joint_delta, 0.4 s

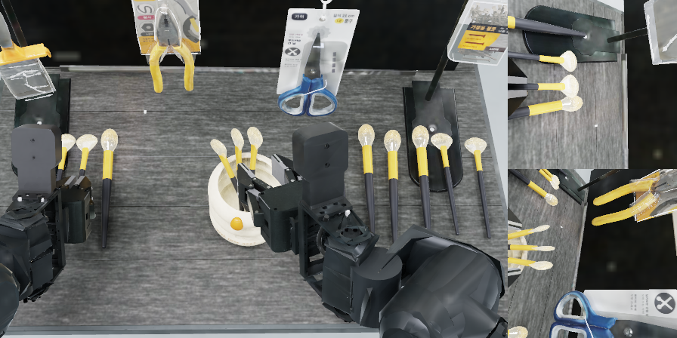R joints -25 -24 53 -94 -55 23 -28, 532 12 149, 76 42 -50, 40 -91 -15, 36. L joints -16 33 -34 -81 55 29 25, 551 262 44, 72 -1 -69, 0 -100 1, 7. Camera 153 29 875, 47 -1 -88, 3 -100 3

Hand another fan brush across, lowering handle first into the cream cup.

R494451430394305605527501 L661583503285430320481493
